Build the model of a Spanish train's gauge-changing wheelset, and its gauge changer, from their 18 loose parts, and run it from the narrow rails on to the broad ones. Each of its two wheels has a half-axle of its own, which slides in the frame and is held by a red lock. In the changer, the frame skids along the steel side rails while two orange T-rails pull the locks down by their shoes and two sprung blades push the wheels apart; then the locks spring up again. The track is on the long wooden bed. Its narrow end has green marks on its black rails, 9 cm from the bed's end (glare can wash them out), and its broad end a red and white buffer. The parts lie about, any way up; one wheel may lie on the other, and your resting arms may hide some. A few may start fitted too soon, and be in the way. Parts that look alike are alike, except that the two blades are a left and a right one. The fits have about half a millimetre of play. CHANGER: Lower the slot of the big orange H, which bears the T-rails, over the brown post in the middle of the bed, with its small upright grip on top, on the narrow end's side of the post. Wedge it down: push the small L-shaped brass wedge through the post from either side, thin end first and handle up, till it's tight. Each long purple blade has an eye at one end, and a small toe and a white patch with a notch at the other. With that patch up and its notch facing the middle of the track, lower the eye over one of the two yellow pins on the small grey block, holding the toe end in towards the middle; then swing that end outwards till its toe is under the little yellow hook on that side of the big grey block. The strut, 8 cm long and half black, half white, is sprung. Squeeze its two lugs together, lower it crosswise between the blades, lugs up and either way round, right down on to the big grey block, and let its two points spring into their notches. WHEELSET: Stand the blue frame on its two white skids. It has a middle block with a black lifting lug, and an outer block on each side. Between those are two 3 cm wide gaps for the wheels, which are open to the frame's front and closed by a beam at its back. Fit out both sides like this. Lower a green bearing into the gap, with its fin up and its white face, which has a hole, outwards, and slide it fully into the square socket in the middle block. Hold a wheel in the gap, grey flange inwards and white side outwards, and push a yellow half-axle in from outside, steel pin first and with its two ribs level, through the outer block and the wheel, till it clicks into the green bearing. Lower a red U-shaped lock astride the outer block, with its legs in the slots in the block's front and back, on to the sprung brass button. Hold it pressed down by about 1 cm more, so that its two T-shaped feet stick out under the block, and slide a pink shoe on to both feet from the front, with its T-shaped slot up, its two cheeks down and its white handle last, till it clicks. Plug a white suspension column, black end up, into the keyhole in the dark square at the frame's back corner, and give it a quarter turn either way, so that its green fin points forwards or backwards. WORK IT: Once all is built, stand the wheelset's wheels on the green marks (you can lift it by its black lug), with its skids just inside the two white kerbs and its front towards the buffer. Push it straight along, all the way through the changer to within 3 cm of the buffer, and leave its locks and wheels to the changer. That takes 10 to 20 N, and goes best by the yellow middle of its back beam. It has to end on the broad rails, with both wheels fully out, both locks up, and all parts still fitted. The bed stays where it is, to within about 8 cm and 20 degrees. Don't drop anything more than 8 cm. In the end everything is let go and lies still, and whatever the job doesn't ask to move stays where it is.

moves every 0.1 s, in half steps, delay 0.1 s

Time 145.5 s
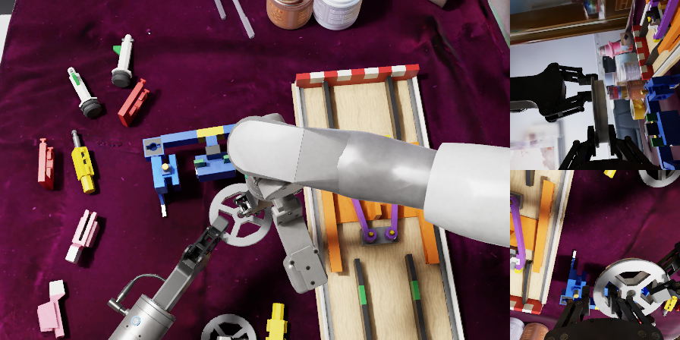C571 R505726313498600507409501458023e576633282 L490725306558495581498600508015e386686246

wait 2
R502486500
R502472500
R504460494498502498500
R503456488496506498500
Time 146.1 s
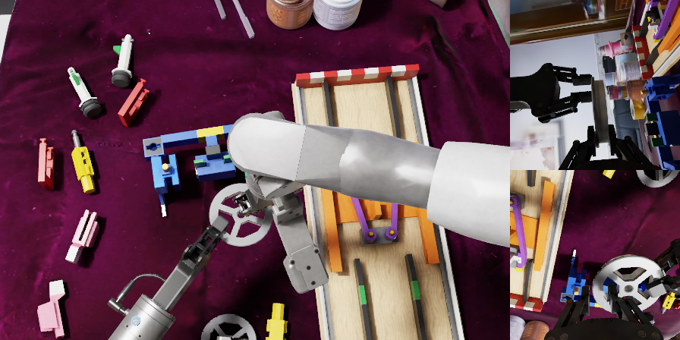C571 R505722312498600506409501459023e576631281 L490725306558495581498600508015e386685246

R507496478488512497500 L486504527
R510538469480518497500e482498505 L473508554
R510546475482514497500e480500505 L473504550
R511544479486514495500 L471500550
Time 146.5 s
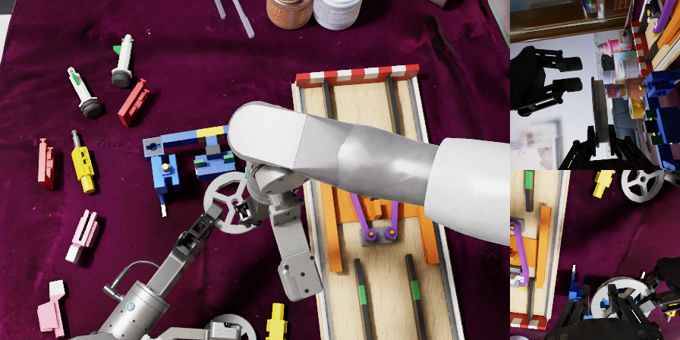C571 R506724307499600496406498467023e575629281 L487726312559495581498600508015e385684246

R508548473482516495500 L465498556
R510550473482514495500 L465496556
R510552475482516497500 L465494556
R510554473480518497500 L464494560
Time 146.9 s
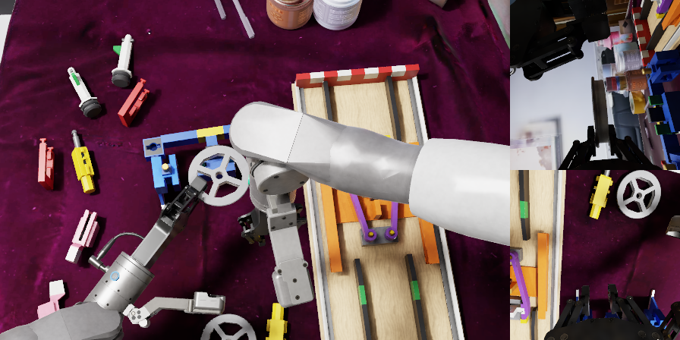C571 R508732302501599484403497477023e572633283 L482726322559495581498600508015e384681247

R510550475482516495500 L463494556
R508554473480516495500e483532509 L467490548
R508562467478518495500 L467488546
R510548475484514497500 L474490536
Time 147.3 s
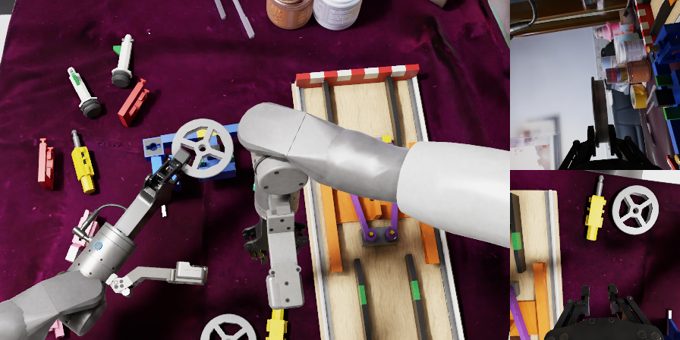C571 R509743296500595470401497490023e570640285 L475725332559495581498600508015e383679247

R509544477484514497500 L487494517e498502492
R505544478482516497500 L496498502e498506492
R508546475484514497500
R507532484490508497500
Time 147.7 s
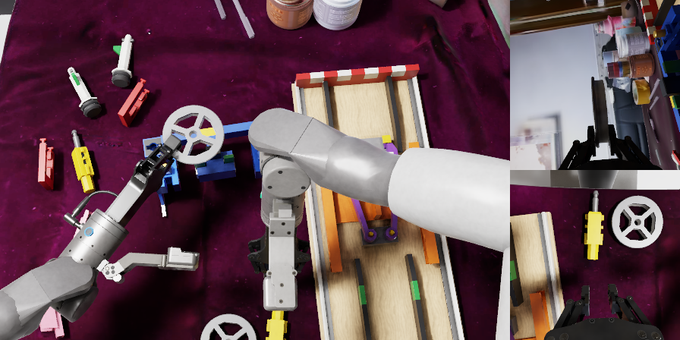C571 R510752291498591458400498500023e568647286 L473724336558495581498600508015e383678246

R505524488492506499500
R501522490492506499500
R503522490494506498500
R503518492496504498500
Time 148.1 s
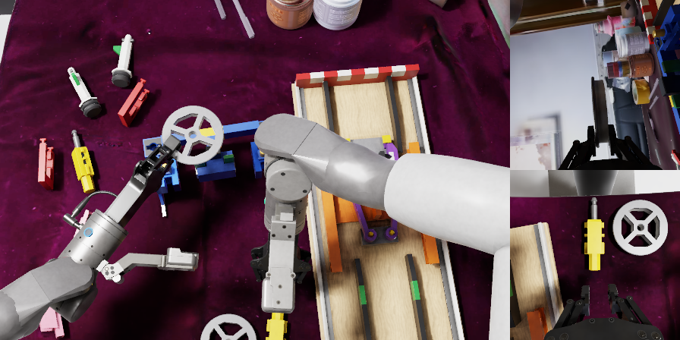C571 R511757288497588453400499505023e568652286 L472724336558495581498600508015e383678246

R501514492496504498500
R502514494
R504514494496502500500
R504514494496504500500
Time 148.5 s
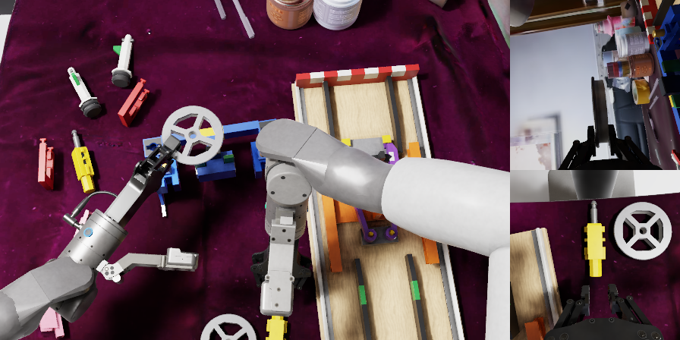C571 R511760287496587451400500507023e567654286 L472724336558495581498600508015e383678246

R502510496
R500504498
hold
hold
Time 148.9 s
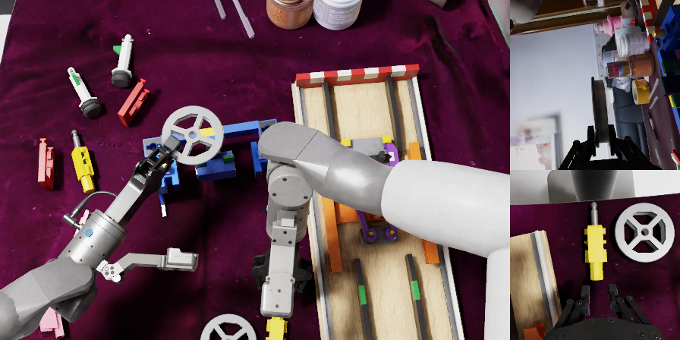C571 R511761286496586450400500508023e567656286 L472724336558495581498600508015e383678246

hold
R502516494500500500510
R501528488500500500510
R501528486498500498507
R499522488
R501518490e510522497
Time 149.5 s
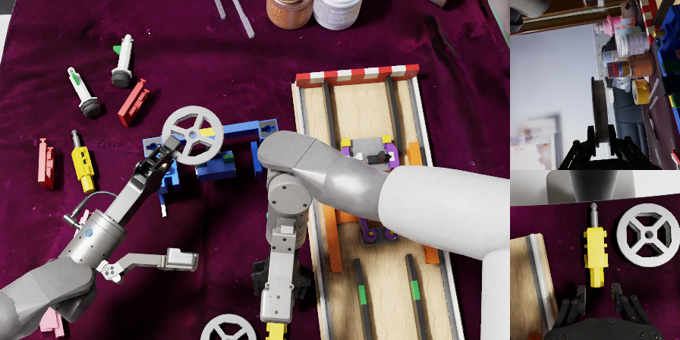C571 R511765284496586449400500509033e567658286 L472724336558495581498600508015e383678246

R501516492e512522497
R497514490
R500512492
R500512494
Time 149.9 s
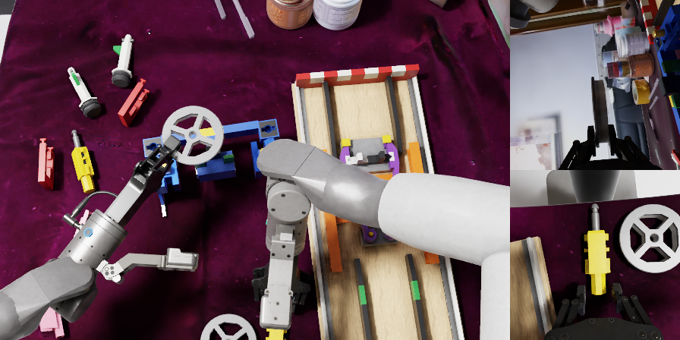C571 R511768282496586449400501509034e568662286 L472724336558495581498600508015e383678246

R500512492
R500508494
R502504498
hold
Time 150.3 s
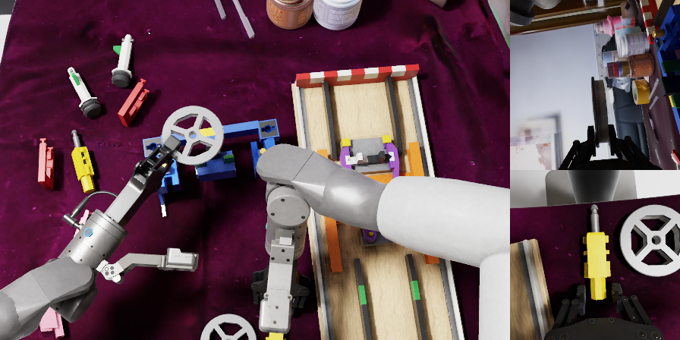C571 R511770281496586449400500509034e567663286 L472724336558495581498600508015e383678246

hold
R500500500502500500466
R500500500502500500466
R502500500500500500479
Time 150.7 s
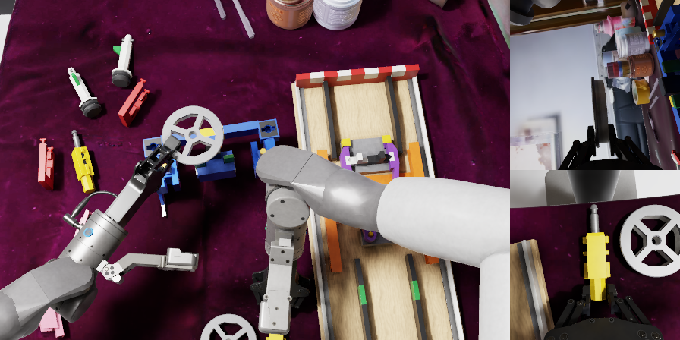C571 R510770281496586450400500509020e568663286 L472724336558495581498600508015e383678246

R502500502500500500483
R502500502500500500483
R500500502500500500483
R500474502500502500490
R502448502500506500490
R510440525500520500490
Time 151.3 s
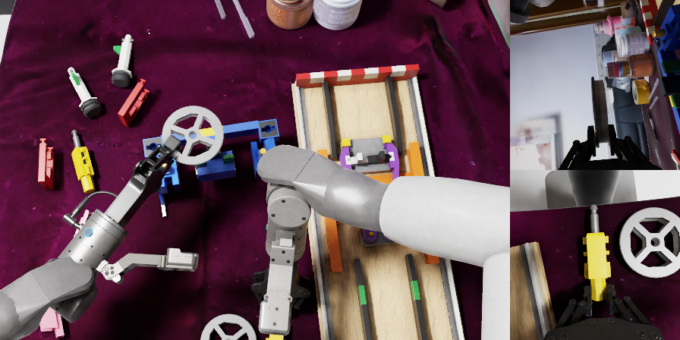C571 R511767281495586449401501511018e569661286 L472724336558495581498600508015e383678246

R519446547500530500490
R516470537502520500490
R516480539502522500490 L514500499495494486490
R523480551500530500490 L528500500490488473490
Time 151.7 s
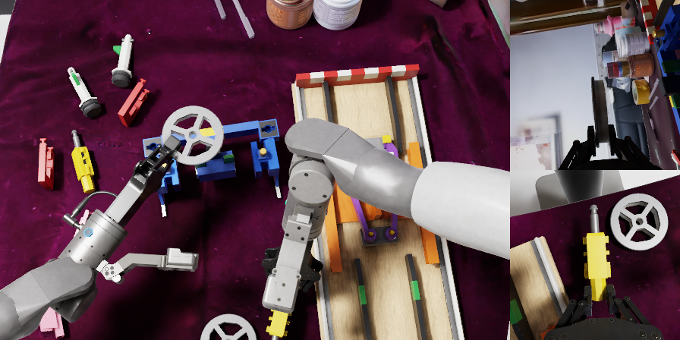C571 R514759287487586451404501527018e576655285 L472724336557494582499600508015e383679246

R521486545502522500490 L530500496493492480490
R521490547502522500490 L528500496493492480490
R524488557500530500490 L528498500488486473490
R521492545500522500490 L528498496493492480490
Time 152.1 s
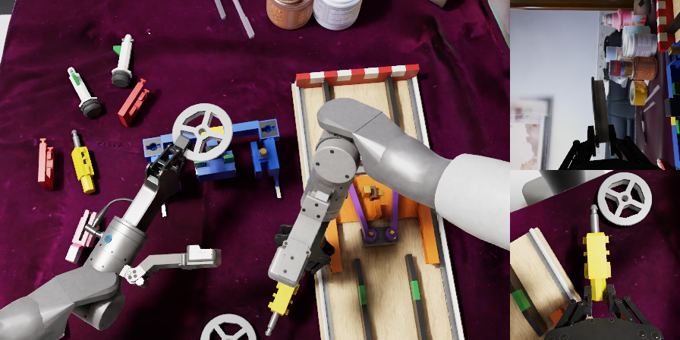C571 R518756296478586454410501544018e581654283 L477724336549491587516599502015e387685249

R519494543500522500490 L528500496493492480490
R524494557500530500490 L528502498490486475490
R523498547502522500490 L526500496493492480490
R521498543500522500490 L526504496491492481490
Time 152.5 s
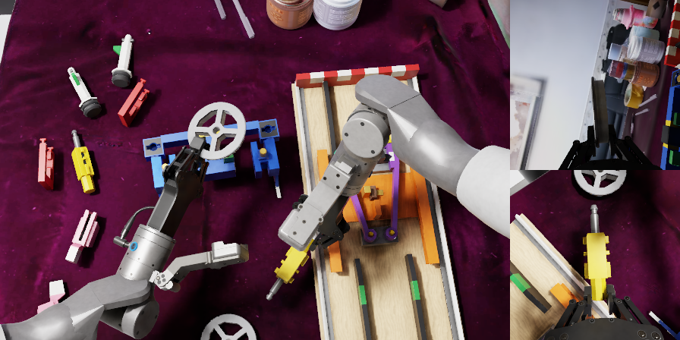C571 R522755306471586459419501559018e584655282 L483724336541489590531595498015e392692250

R523498555500530500490 L528508500488486473490
R523500545500522500490 L526506496493492480490
R521500543500522500490 L522510497493492482490
R523498555500530502490e502504498 L524514501490486475490
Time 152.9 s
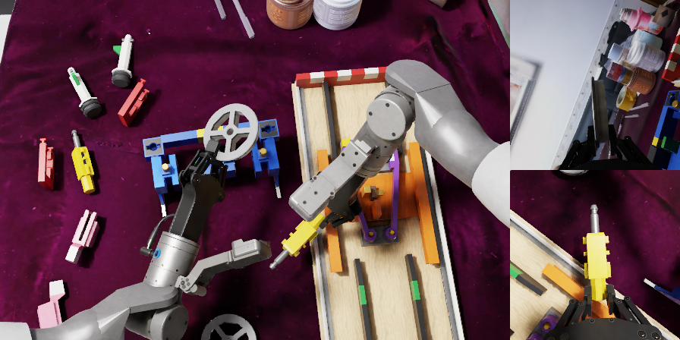C571 R526755315464586465430501572018e586656281 L488724335533489594545589495015e398699250

R521498543500522500490 L524510497493490480490e535544486
R525500545500522498490 L520514497491490481490e535542480
R526498559500530500490 L520522499488486473490
R521500543502522500490 L520516497493492480490
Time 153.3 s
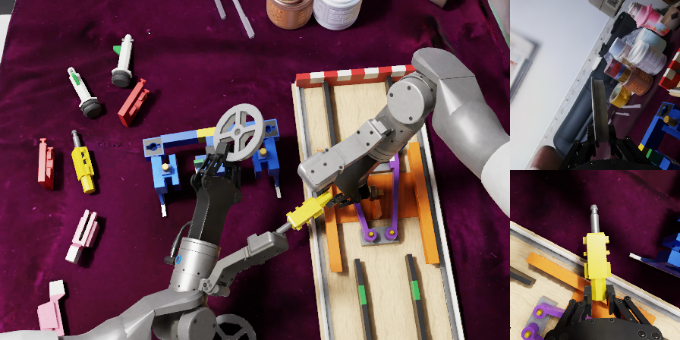C571 R531755325458586472445500583018e586657281 L492727335523490597560580494015e405708248

R521500541500522500490 L518518499491490481490
R524500557500532500490 L518524499488486473490
R521500543500522500490 L520518497493492480490e542538467
R519500543500522502490 L516520495491490483490e542538459
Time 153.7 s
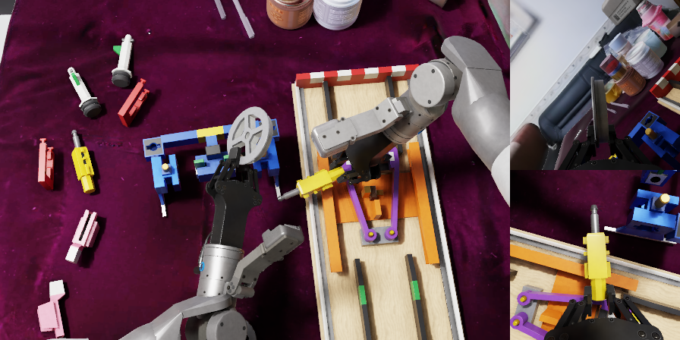C571 R536755335454587480462500592018e586660281 L496730334515493599573568494015e414715246

R522500557500530502490 L514528493486484473490
R519500543500522500490 L516520493491490481490
R506512528500516500490 L511522491491490481490
R496524530500518500490 L511528485488486473490e551530451
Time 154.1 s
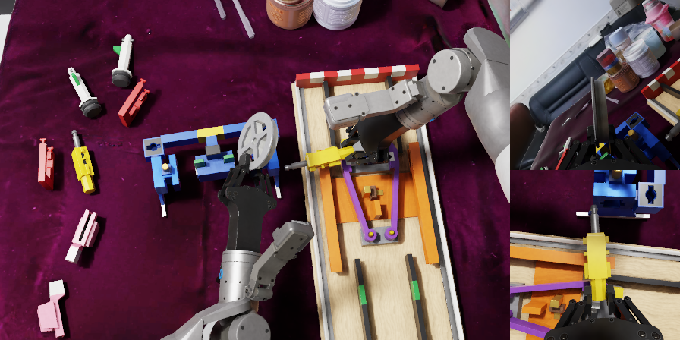C571 R539756343451586488477500597018e584663281 L499734333507498600582557496015e422721239

R497518520500512500490 L513532477488484467490e558532434
R498504506 L502538472484484467490
R500498504 L498532470484484469490
R498498504 L496528470486484469490e542514437
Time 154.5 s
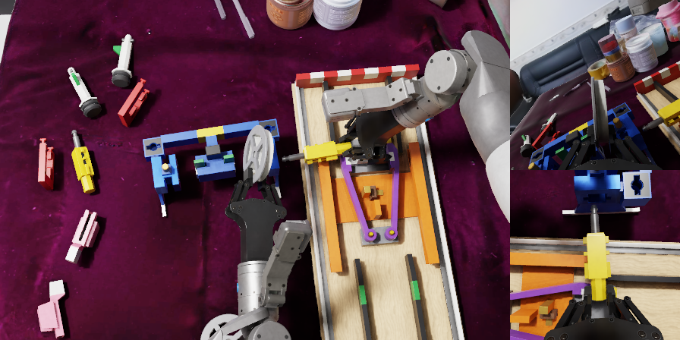C571 R539759346450586491483500599018e582666282 L500739329496506600593537501015e432726229

L496526470488484467490e546512431
R496498498e498494502 L495522480491490479490e520504469
Re498494502 L498508492496496494490e497500508
L497508488495494486490
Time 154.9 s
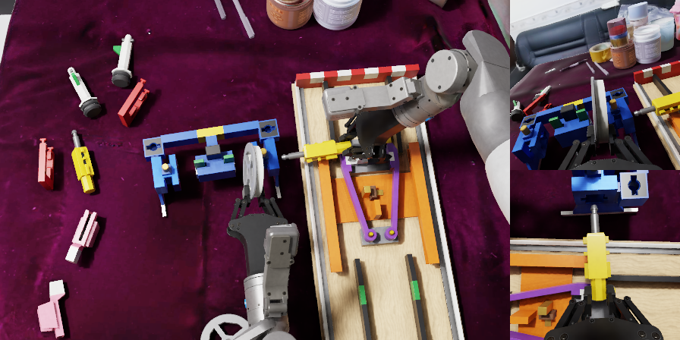C571 R539759347450586491484500599018e582665282 L499744324489515598598520508015e437727221

R498496502e500498500 L501508490495494486490e502500502
R498496502e500498500 L504506494e497498514
L502512498495494486490
Re500498500 L500514498495496488490e500500508
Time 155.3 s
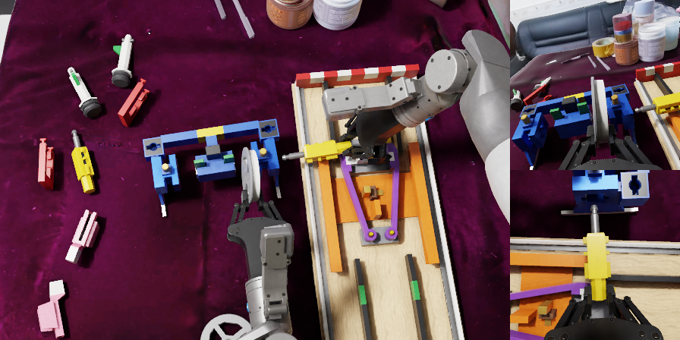C571 R539759347450586491484500599018e581665282 L499745323487519597599512511015e437727222

L498520496493492484490
L498516498495494486490
L498516506496496492490
L499516512
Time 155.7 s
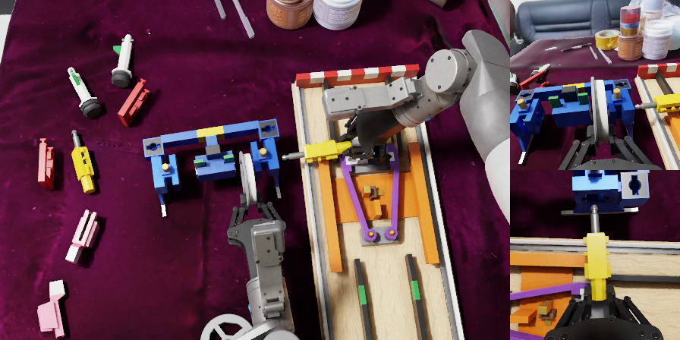C571 R539759347450586491484500599018e581665282 L498748322485523596599503515015e439728222

L499514512500498496490e519502479
L499512512e522502473
L496518506
L497514508496498498490
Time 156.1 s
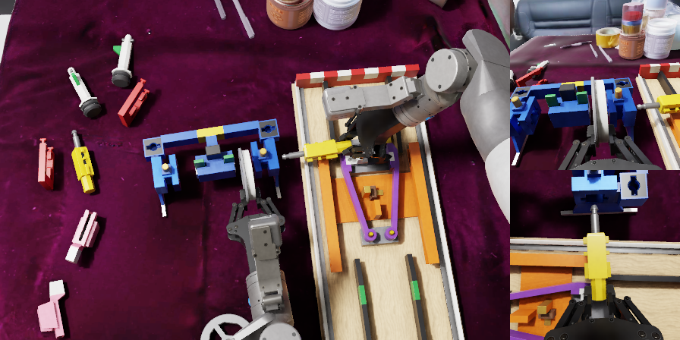C571 R539758347450586492484500599018e581665282 L498751325484524596599501516015e441728220

L499512508
L500508508
L502506504e511500489
Le511500487
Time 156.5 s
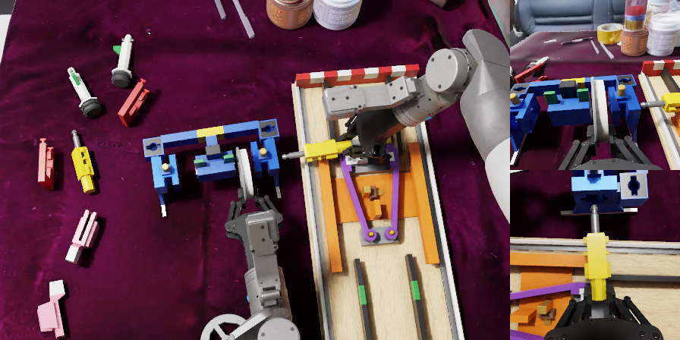C571 R539758347450586492484500599018e581665282 L497752326484525595599501517015e442728220

L500504498
hold
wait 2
R484500497 L499514510
R470502496 L495522520
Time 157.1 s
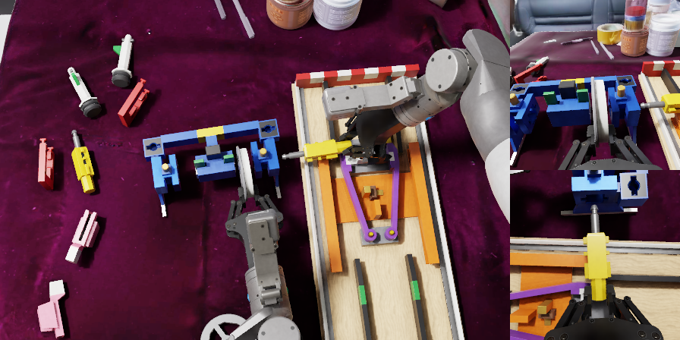C571 R539758347450586492484500599018e581665282 L497753327484526595599501517015e443728219

R468502494 L493524522500500498490
R482502495 L497512514
R486500497 L497510510
R484500499 L499510512
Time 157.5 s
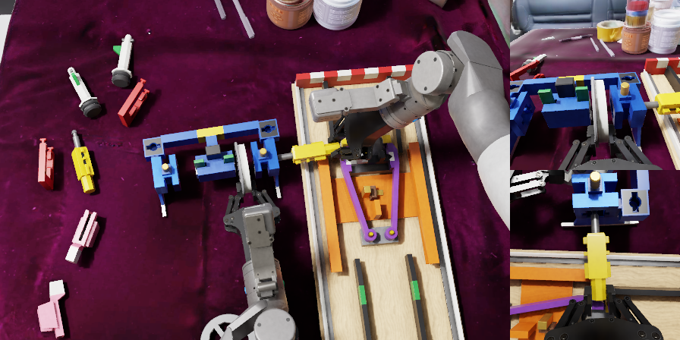C571 R534758346450586491484500599018e581664282 L496757330484526595599500516015e443728220

R484502499 L499512512
R486502499 L499510512
R486502497498502500490 L497510510
R484500497 L497510510
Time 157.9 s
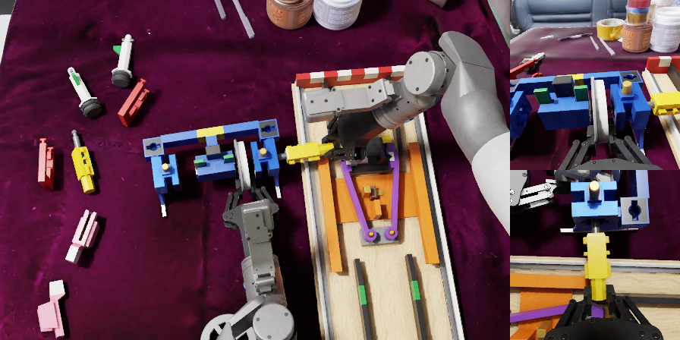C571 R531759346450586491484500599018e580664283 L496759332484526595599500516015e444728222

R484500497 L499510510
R490500499 L500504506
R496500500
hold
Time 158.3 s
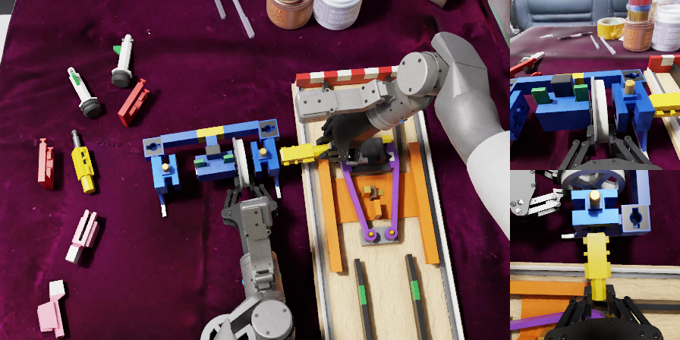C571 R529759345450586491484501599018e579664283 L496760333484526595599500516015e444728223

hold
R496500500
R494500500
R490500499
R486500497
R486500499
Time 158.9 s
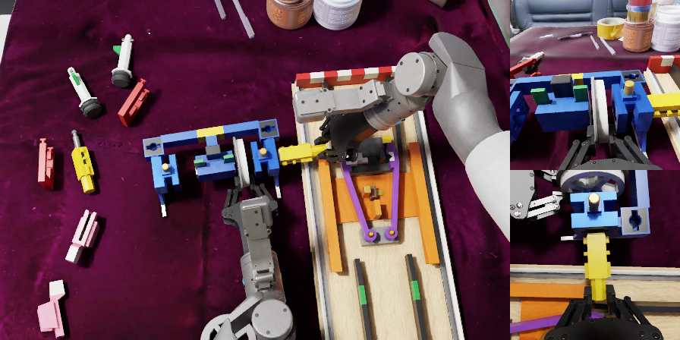C571 R528759345450586491484501599018e579664283 L496760333484526595599500516015e444728223

R486500499
R486500499
R488500499
R486500497
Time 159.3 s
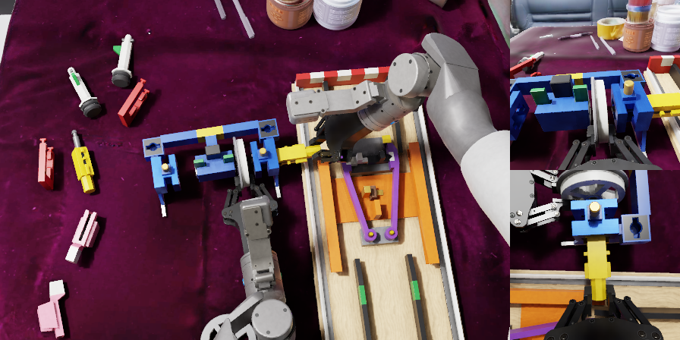C571 R526759345450586491484501599018e578664283 L496760333484526595599500516015e444728223

R482500495 Le493500508
R486500497 Le493500508
R486500497
R486500497
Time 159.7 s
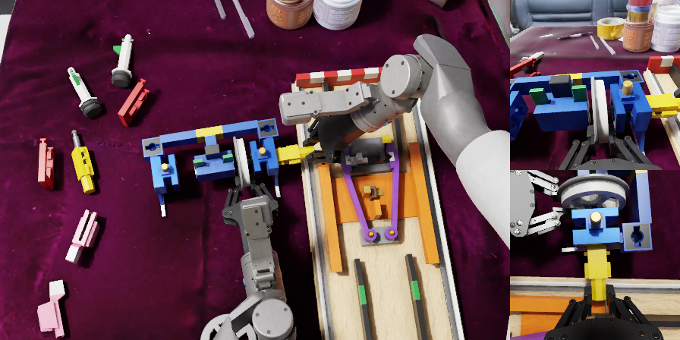C571 R524759344450586491484501599018e577663284 L496760333484526595599499517015e444728224

R486500497
R486500497
R484500497
R486500499
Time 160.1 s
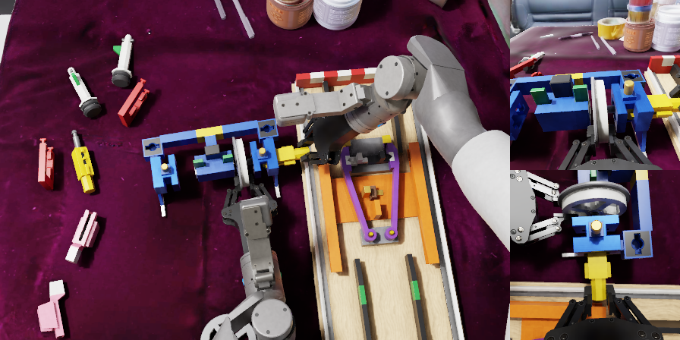C571 R521759344450586491484501599018e577663284 L495760333484526595599500517015e443728224

R486500499
R486500499
R486500499
R490500499
